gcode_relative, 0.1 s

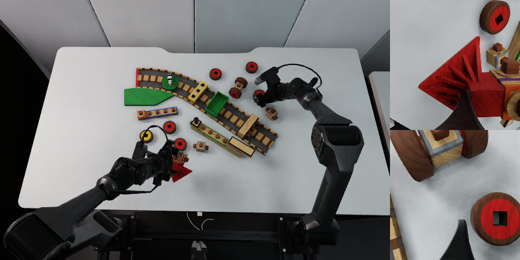R 515 -222 36, 40 29 -87, 57 -82 -1, 67. L 211 107 129, 28 -45 -85, 85 -30 44, 58. Camera -5 37 954, 37 1 -93, 2 -100 0

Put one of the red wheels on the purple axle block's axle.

T1 G91 G1 X2.0 Y1.4 Z-4.3 A0.0 B0.0 C0.0 S66.7
T2 G91 G1 X0.0 Y0.0 Z0.0 A0.0 B0.0 C0.0 S41.9
